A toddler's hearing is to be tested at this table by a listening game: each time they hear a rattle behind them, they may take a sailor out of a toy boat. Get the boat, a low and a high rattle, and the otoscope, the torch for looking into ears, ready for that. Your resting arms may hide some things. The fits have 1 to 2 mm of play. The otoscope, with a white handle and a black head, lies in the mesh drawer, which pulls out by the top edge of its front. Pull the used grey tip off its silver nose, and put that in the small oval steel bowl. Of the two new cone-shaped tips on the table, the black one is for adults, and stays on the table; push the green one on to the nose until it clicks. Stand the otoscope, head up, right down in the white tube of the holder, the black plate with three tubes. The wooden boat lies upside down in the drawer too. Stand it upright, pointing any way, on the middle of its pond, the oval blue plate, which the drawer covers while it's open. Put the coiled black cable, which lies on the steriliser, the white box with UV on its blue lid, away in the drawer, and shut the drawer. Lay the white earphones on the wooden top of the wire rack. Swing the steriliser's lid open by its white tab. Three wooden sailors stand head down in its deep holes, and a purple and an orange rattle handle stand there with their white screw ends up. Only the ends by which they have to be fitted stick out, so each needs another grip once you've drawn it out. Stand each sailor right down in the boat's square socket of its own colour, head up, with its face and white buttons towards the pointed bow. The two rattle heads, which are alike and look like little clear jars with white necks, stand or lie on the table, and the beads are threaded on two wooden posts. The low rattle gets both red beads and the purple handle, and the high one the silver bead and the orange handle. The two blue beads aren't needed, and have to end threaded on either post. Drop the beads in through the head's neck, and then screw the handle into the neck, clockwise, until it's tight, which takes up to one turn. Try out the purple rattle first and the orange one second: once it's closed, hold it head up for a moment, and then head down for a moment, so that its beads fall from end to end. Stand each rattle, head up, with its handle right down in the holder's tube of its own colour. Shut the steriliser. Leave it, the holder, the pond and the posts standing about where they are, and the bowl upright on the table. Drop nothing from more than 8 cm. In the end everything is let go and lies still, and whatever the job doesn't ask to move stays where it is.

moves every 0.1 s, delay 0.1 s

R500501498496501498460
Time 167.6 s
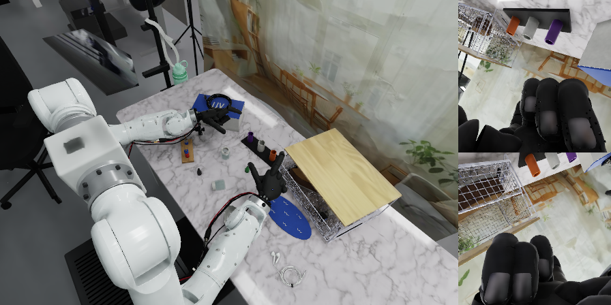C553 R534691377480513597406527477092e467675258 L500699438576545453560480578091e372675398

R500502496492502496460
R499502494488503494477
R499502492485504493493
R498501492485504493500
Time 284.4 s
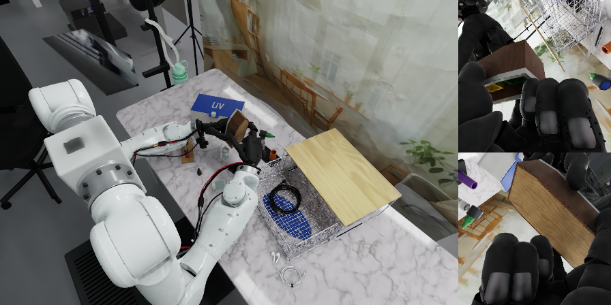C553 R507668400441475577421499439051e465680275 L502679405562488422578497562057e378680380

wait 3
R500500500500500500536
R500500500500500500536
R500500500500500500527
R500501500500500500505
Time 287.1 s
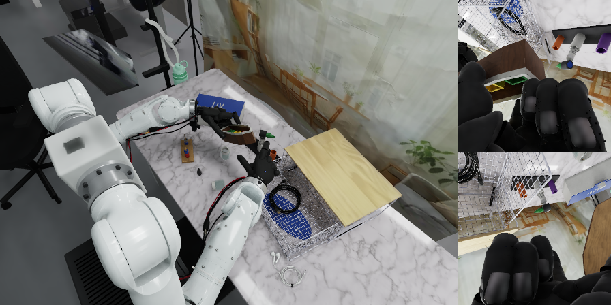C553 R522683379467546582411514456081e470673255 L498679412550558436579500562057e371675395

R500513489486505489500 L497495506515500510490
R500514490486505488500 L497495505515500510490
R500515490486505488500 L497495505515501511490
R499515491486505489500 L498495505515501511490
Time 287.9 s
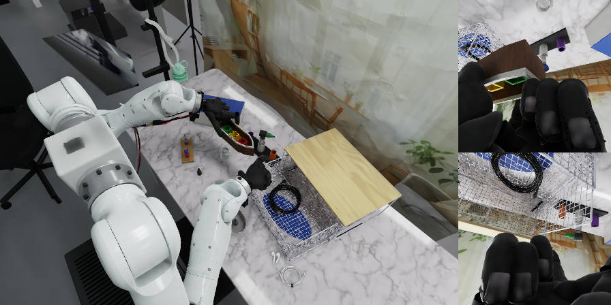C553 R525696369505582557412531463081e473672254 L495678416527589464579501562057e377670409

R498519493486505489500 L500497501
R498520493486505489500
R498519493487505490500
R497513496492503495500
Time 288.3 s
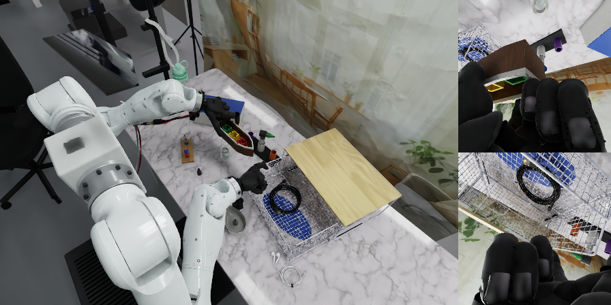C553 R525702366522589541415538463081e472673257 L495678416526590465579501562057e378669411

R498511497494503495500
R501509496493503493500
R498511496493502495500
R499508497494502496500
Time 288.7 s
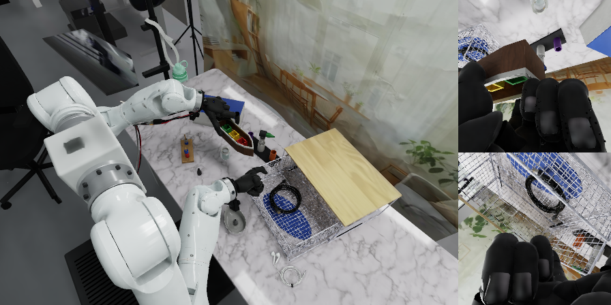C553 R525706364532590530417542463081e470675260 L495678416526590465579501562057e378669412

R499506498496502498500
R500505498497502498500
R501506497496502496500
R500507497495502496500
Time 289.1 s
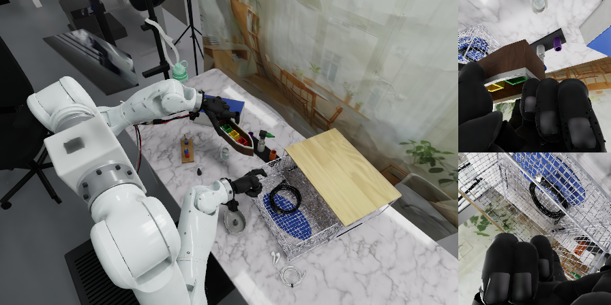C553 R525709363537590524419544462081e469676262 L495678416526590465579501562057e378669412

R499506498496501497500
R500503499
hold
hold
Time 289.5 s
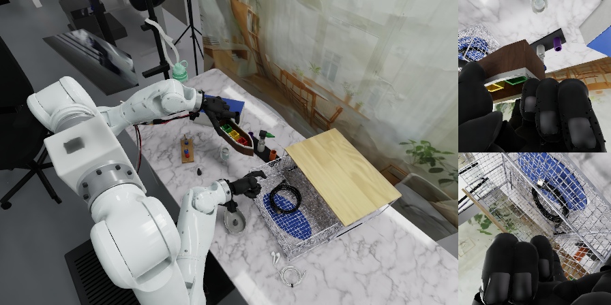C553 R524711362541589520420545461081e468677263 L495678416526590465579501562057e378669412

hold
R500500500500501500460
R500500500500501500460
R500500500500500500483
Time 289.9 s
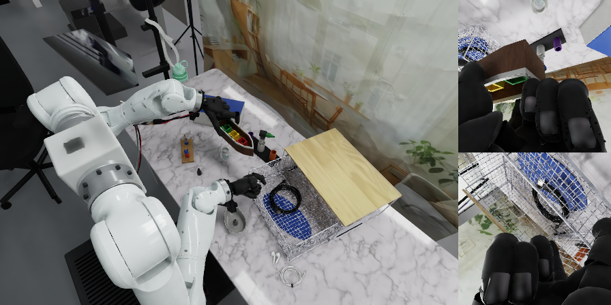C553 R524711362541589519419545462042e468677263 L495678416526590465579501562057e378669412

hold
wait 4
R500506500
R500511500
R500512500
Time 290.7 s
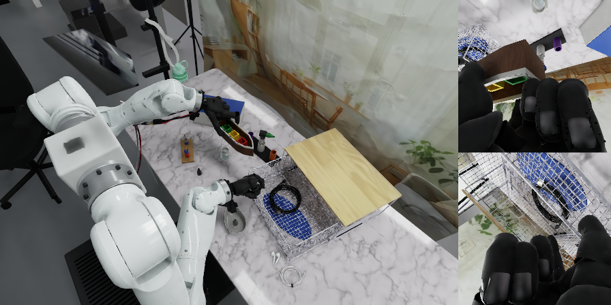C553 R525713362541589520420546462042e468677264 L495678416526590465579501562057e378669412

R500507500
R500506500
R500507500
R500508500
